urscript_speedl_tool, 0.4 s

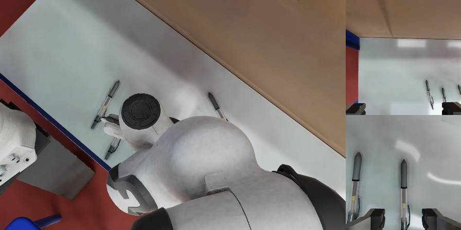R -56 993 211, 0 100 0, 94 0 -35, 40. L -204 751 505, 1 100 1, 78 0 -62, 78. Camera 1063, 0 96 27, 100 0 0

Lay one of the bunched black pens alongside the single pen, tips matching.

speedl(in_tool([-0.001, -0.001, 0.001, 0.00, 0.00, 0.00]), a=5) # right
rq_move(124) # right
speedl(in_tool([0.000, 0.000, 0.000, 0.00, 0.00, 0.00]), a=5) # left
rq_move(0) # left
